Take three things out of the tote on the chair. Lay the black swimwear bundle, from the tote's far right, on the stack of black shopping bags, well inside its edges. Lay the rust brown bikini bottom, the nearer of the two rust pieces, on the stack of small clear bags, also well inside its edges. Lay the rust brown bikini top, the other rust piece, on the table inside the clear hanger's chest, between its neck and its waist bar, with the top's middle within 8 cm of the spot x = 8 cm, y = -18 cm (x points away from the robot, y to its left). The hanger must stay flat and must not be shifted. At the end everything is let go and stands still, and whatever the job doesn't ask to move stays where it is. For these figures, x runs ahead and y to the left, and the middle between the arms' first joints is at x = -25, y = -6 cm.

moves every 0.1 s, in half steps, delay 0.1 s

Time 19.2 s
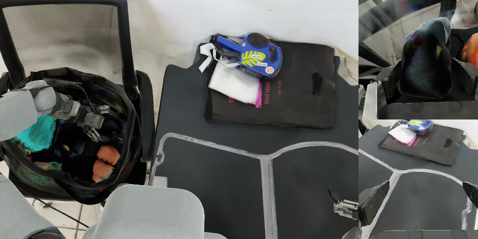C567 R603795333477560576596501528101e585766194 L448867396564577497468524408071e375747339

L500498500500500500460
L500498500500500500460
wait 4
L494476499
L485454499
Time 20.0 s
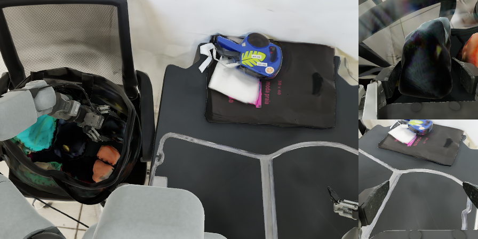C567 R603795333477560576596501528101e585766194 L448866395564577497467524408071e374746338

L480422502
L477402499
L479386498
L483382497
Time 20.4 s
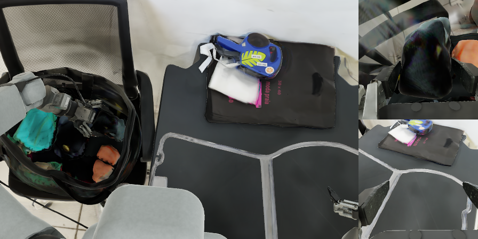C567 R603795333477560576596501528101e585766194 L442849394563577497467523408071e367738330

L485378497
L485376497
L489374498
L493376497
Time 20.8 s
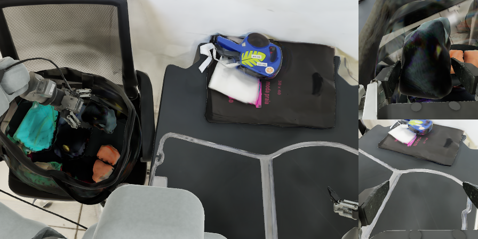C567 R603795333477560576596501528101e585766194 L438829393563577496467522408071e361731321

L516392501504498497490e482488463
L534410505e490492480
L558440504503496493490
L571462508502492491490
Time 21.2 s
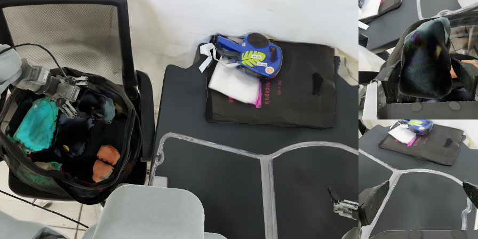C567 R603795333477560576596501528101e585766194 L442810393564577499470524408071e358728315

L572480503499492494490
L575488505499496494490
L575496509501496494490
L575504507501494496490
